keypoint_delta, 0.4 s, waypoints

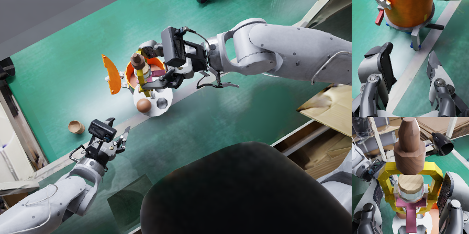R -75 577 224, -97 19 -13, -13 1 99, 78. L -174 843 139, 37 42 83, 89 9 -45, 42. Camera 1037, 0 98 19, 100 0 0

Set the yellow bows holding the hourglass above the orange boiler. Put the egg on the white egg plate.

R475515595495496521503494486 L524438538432504536431510494
